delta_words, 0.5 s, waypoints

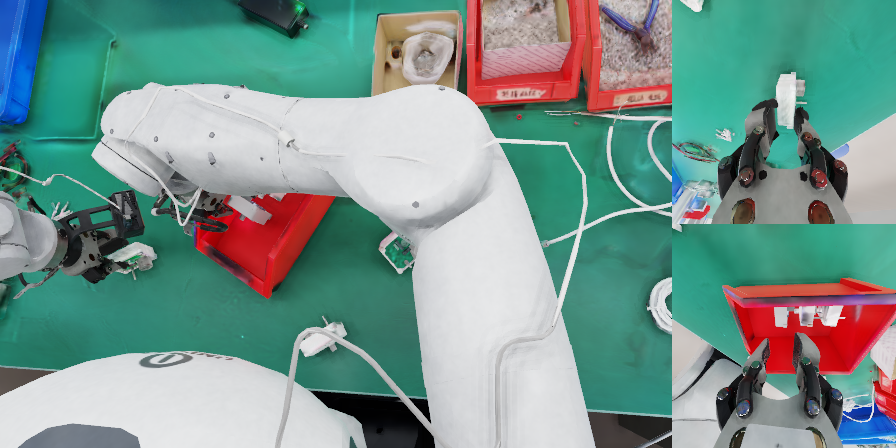R -324 719 215, -7 100 2, 57 2 82, 33. L -568 796 148, 6 100 5, 39 2 -92, 21. Camera 850, -22 95 22, 97 23 0

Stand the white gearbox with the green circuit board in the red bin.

R right 120 up 23 near 19 ccw 1 open 6 L right 20 up 78 away 1 tipnear 8 ccw 32 tipleft 5 close 21
